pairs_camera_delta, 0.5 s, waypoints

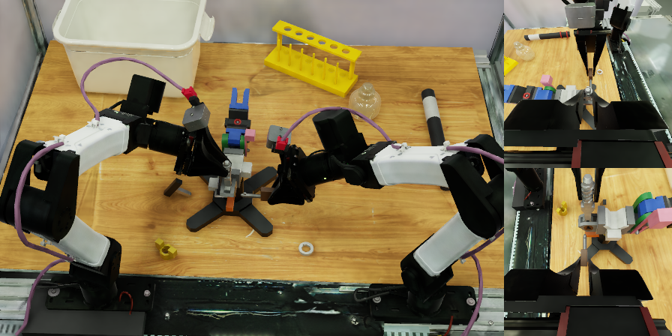R 42 51 1378, -87 24 43, 11 -76 65, 12. L -56 -5 1338, 96 24 13, -10 75 -65, 16. Camera 1199, 0 -64 -77

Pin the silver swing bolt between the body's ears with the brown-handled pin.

R: position x=-5 y=-12 z=-1 rotation rx=+1.4 ry=+0.1 rz=+1.7 grip=-12 | L: position x=+1 y=+4 z=+7 rotation rx=+0.8 ry=-0.3 rz=+0.4 grip=-16
